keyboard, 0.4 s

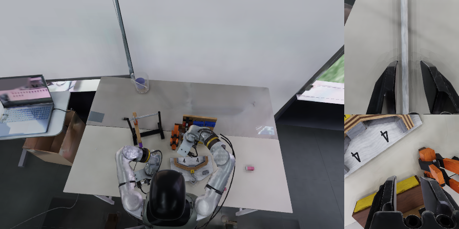R 71 996 406, -16 98 7, -87 -17 47, 25. L -147 1107 256, -32 94 -14, -42 -1 91, 23. Camera 1136, 0 86 51, 100 0 0

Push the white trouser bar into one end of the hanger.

R> a31 f13 s23 k6 e4 j4 x1 L> a43 r7 w3
